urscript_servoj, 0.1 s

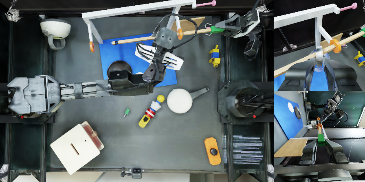R joints -98 8 41 79 101 131, 271 -288 226, -14 99 1, 1 0 100, 20. L joints 7 31 -32 53 66 -76, 216 -103 239, 76 -32 -56, -36 -93 3, 11. Camera 3 -10 870, 6 1 -100, 0 -100 -1
servoj([-1.7166, 0.1332, 0.7109, 1.3802, 1.7560, 2.2917]) # right
rq_move(174) # right
servoj([0.1156, 0.5429, -0.5555, 0.9187, 1.1547, -1.3352]) # left
rq_move(209) # left

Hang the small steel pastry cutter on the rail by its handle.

rq_move(225) # right
servoj([0.1196, 0.5838, -0.5488, 0.9182, 1.1204, -1.3381]) # left
rq_move(255) # left
